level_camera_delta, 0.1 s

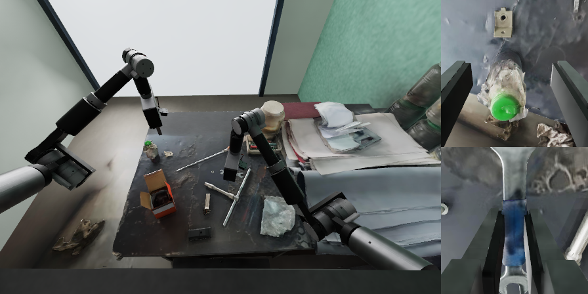R 45 662 383, -3 100 5, -23 4 -97, 9. L -259 537 521, -1 100 0, 36 0 -93, 39. Base. Head 0 51. Camera 743, 0 79 62, 100 0 0

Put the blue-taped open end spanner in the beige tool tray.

R526486536507493502491 L500500500500500500498 B500500500 E500499
